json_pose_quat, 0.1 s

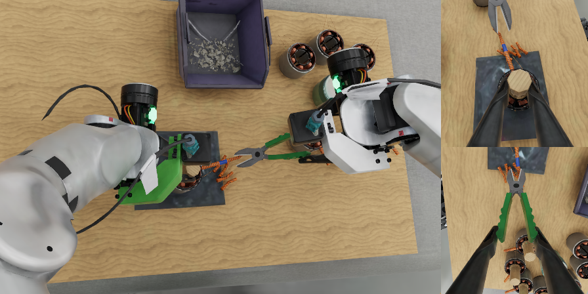R 277 -108 135, -3 27 -96, 100 10 0, 36. L 259 17 73, -9 -79 -60, -99 11 0, 18. Camera 161 202 712, 18 -33 -93, -10 -94 32
{"right": {"position": [0.277, -0.108, 0.135], "rotation": [0.101, -0.665, -0.734, -0.091], "gripper": 0.036}, "left": {"position": [0.259, 0.017, 0.073], "rotation": [0.331, 0.597, -0.667, 0.298], "gripper": 0.018}}

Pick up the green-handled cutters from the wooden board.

{"right": {"position": [0.279, -0.103, 0.137], "rotation": [0.093, -0.656, -0.744, -0.086], "gripper": 0.033}, "left": {"position": [0.259, 0.019, 0.071], "rotation": [0.328, 0.599, -0.669, 0.294], "gripper": 0.007}}
